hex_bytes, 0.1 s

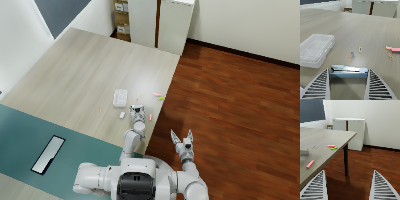R 227 1141 474, -2 40 91, 100 1 2, 111. L -77 1225 703, -11 56 82, 99 0 14, 91. Camera 1244, 2 85 53, 100 -2 0

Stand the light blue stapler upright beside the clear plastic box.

8008008008008008001088407FF7D480080080046D
